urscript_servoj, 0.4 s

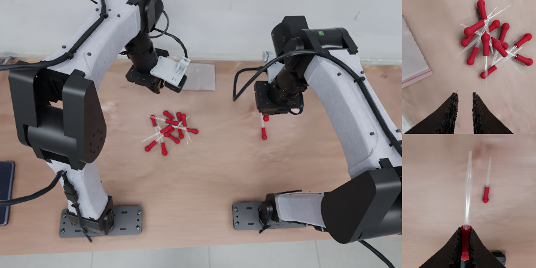R joints 6 85 74 -79 0 4, 247 -193 155, 0 1 -100, 1 -100 -1, 9. L joints -17 113 98 -80 14 97, 326 80 124, -15 -20 -97, -91 42 6, 18. Camera -5 29 717, 32 -9 -94, -4 -100 9
servoj([0.0965, 1.4788, 1.2885, -1.3730, -0.0048, 0.0758]) # right
rq_move(232) # right
servoj([-0.3016, 1.9708, 1.7133, -1.3982, 0.2392, 1.7009]) # left
rq_move(206) # left

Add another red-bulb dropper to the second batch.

servoj([0.0818, 1.4839, 1.3258, -1.4159, -0.0045, 0.0670]) # right
rq_move(251) # right
servoj([-0.3028, 1.9802, 1.7107, -1.4168, 0.2736, 1.7345]) # left
rq_move(207) # left
